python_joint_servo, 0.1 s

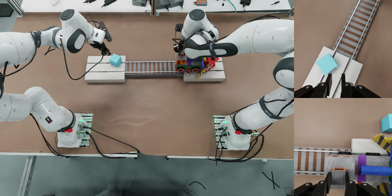R joints 30 0 11 -132 -7 138 42, 420 -182 222, 13 2 -99, 6 -100 -1, 29. L joints -46 -22 19 -151 -5 143 39, 398 280 264, 14 -28 -95, -90 -43 0, 21. Camera -248 14 1157, 36 2 -93, 1 -100 -2
right.servo_j([0.523, -0.008, 0.185, -2.297, -0.120, 2.402, 0.737])
right.gripper.move(0.029)
left.servo_j([-0.808, -0.386, 0.334, -2.628, -0.092, 2.503, 0.679])
left.gripper.move(0.021)

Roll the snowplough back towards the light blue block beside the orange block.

right.servo_j([0.586, 0.142, 0.227, -2.114, -0.205, 2.347, 0.902])
